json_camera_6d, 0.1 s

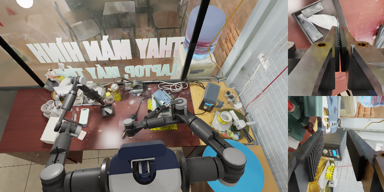R 140 89 1289, 66 -42 62, 21 -69 -70, 29. L -345 60 1449, 39 50 77, 92 -13 -38, 1. Camera 1426, -3 -51 -86
{"right": {"position": [0.140, 0.089, 1.289], "rotation": [-0.721, -0.590, 0.363, 0.212, -0.687, -0.695], "gripper": 0.029}, "left": {"position": [-0.345, 0.060, 1.449], "rotation": [0.088, -0.859, 0.505, 0.916, -0.130, -0.380], "gripper": 0.001}}

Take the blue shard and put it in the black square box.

{"right": {"position": [0.143, 0.095, 1.302], "rotation": [-0.726, -0.586, 0.361, 0.129, -0.631, -0.765], "gripper": 0.029}, "left": {"position": [-0.345, 0.072, 1.474], "rotation": [0.088, -0.857, 0.508, 0.886, -0.166, -0.433], "gripper": 0.000}}
